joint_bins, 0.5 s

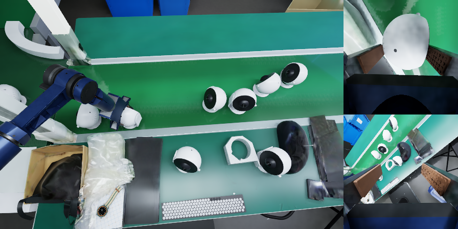R joints 98 -44 -150 -58 -144 -85, 240 -507 461, 57 -1 -82, -52 -78 -35, 75. L joints 5 85 -19 80 -65 85, 662 183 102, 22 -4 -98, 91 -36 22, 73. Camera 367 1 780, 40 -2 -92, -3 -100 1

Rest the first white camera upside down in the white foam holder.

128 128 128 128 128 128 255 119 118 112 129 120 120 111
